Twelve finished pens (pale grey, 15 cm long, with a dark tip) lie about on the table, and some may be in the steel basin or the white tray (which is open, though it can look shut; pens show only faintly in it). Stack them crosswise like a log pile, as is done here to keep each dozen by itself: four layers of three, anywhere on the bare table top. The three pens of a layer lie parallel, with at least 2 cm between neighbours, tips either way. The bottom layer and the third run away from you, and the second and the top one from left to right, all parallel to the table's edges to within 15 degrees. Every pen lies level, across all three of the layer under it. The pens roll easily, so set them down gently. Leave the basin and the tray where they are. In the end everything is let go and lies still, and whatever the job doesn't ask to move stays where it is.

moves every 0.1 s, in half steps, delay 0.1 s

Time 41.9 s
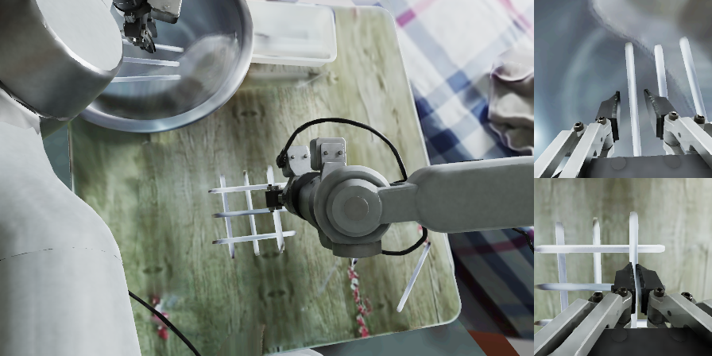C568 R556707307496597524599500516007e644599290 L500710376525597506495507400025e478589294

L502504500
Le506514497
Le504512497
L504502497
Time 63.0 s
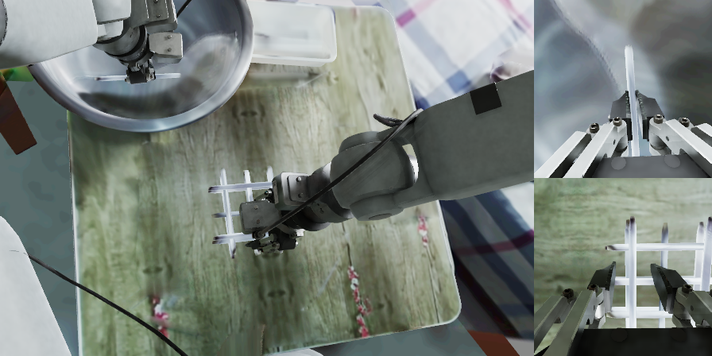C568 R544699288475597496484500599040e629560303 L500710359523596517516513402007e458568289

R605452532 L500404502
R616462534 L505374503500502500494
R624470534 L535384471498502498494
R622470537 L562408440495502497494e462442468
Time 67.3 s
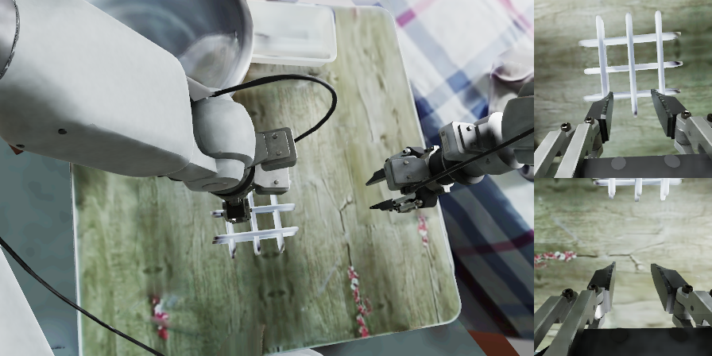C568 R590684302475597496484500599040e660539283 L531691299526596504513500401040e454549285

L369466485
L401474490
L430480494
L467490498e472494470
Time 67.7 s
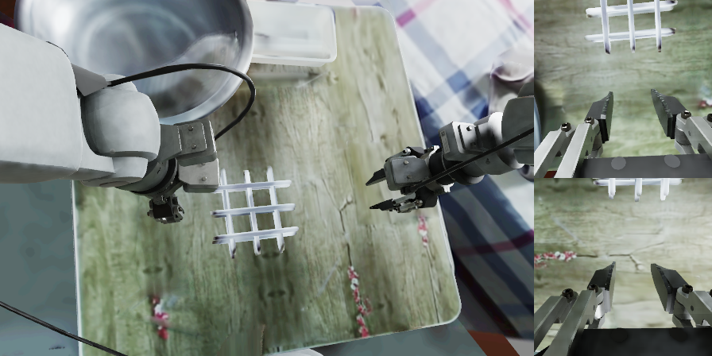C568 R590685302475597496484500599040e660539283 L510686297526597503514500401040e442541273

L488496500e485504484
hold
L504498497
L501500496
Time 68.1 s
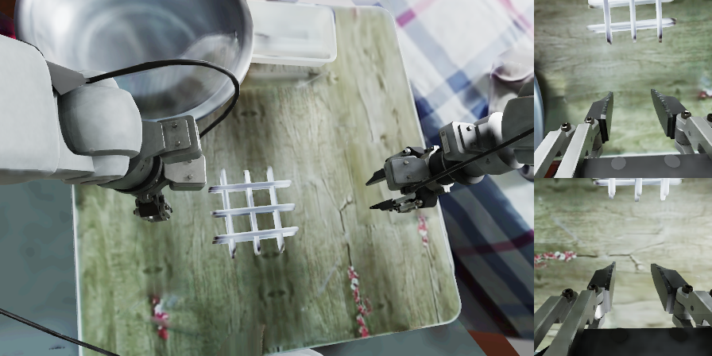C568 R590685302475597496484500599040e660539283 L509685297525597504514500401040e439540271

hold
hold
hold
hold
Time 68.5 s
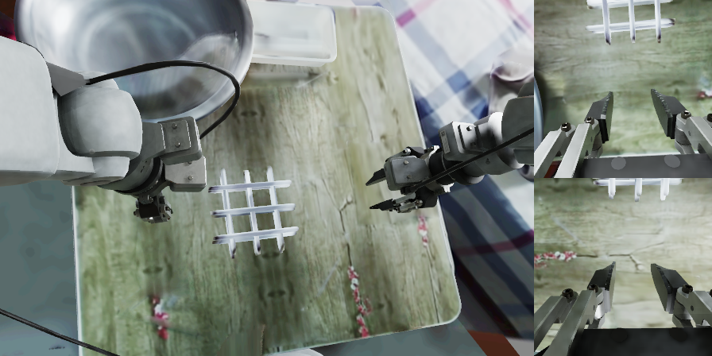C568 R590685302475597496484500599040e660539283 L509685297525597504514500401040e439540271

hold
hold
hold
hold
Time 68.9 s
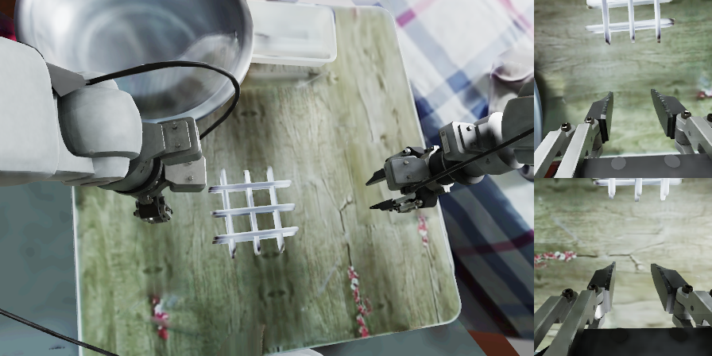C568 R590684302475597496484500599040e660539283 L509685297525597504514500401040e439540270

hold
hold
hold
hold
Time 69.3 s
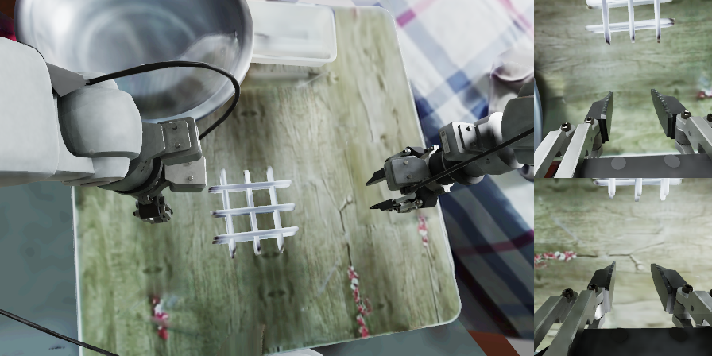C568 R590684302475597496484500599040e660539283 L509685297525597504514500401040e439540270

done
